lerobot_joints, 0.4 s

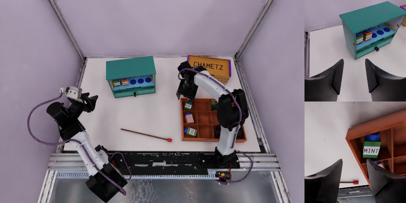R joints 24 111 90 -60 5 46, 342 -133 94, 18 0 -98, -35 -93 -6, 52. L joints 42 42 33 -2 61 10, 267 350 258, 94 -33 -9, -33 -95 0, 45. Camera -159 29 954, 49 3 -87, 1 -100 -2
{"right_j1.pos": 24.3, "right_j2.pos": 111.3, "right_j3.pos": 90.3, "right_j4.pos": -59.7, "right_j5.pos": 4.7, "right_j6.pos": 45.7, "right_grip.pos": 58, "left_j1.pos": 42.0, "left_j2.pos": 42.1, "left_j3.pos": 33.0, "left_j4.pos": -1.8, "left_j5.pos": 60.9, "left_j6.pos": 9.5, "left_grip.pos": 50}

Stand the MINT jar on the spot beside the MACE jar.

{"right_j1.pos": 20.5, "right_j2.pos": 113.3, "right_j3.pos": 92.8, "right_j4.pos": -67.4, "right_j5.pos": 1.3, "right_j6.pos": 41.6, "right_grip.pos": 59, "left_j1.pos": 42.0, "left_j2.pos": 42.1, "left_j3.pos": 33.0, "left_j4.pos": -1.8, "left_j5.pos": 60.9, "left_j6.pos": 9.5, "left_grip.pos": 50}
